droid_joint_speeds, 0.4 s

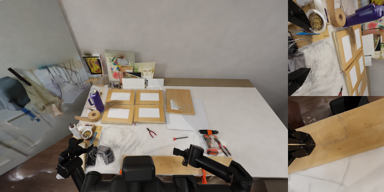R joints -2 -94 29 -138 -24 57 40, 258 -380 43, 0 0 -100, 96 -29 0, 1. L joints 4 8 46 -129 -30 47 -91, 378 435 162, 74 -33 -59, -40 -92 1, 103. Camera -78 -34 1275, 67 1 -74, 2 -100 1

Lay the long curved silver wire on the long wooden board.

[0.05, 0.12, 0.02, 0.05, 0.16, 0.02, 0.05, 1.00, 0.00, 0.00, 0.00, 0.00, 0.00, 0.00, 0.00, 0.00]
